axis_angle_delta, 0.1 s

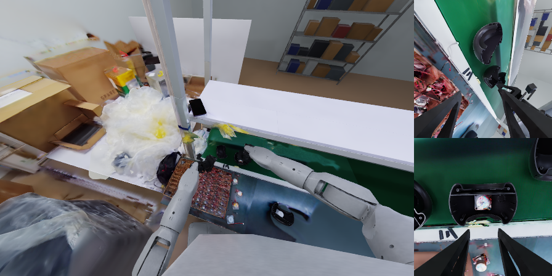R 588 -227 104, 20 -7 -98, -36 -93 -1, 44. L 550 6 141, 51 -59 -63, 50 -39 77, 63. Base. Camera 161 60 959, 60 0 -80, 0 -100 0

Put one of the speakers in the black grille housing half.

right position: 0.4 0.0 0.3; rotation: 0.13 -0.95 -0.28 0.3
left gripper: 6.4
base: 0.0 0.0 0.0
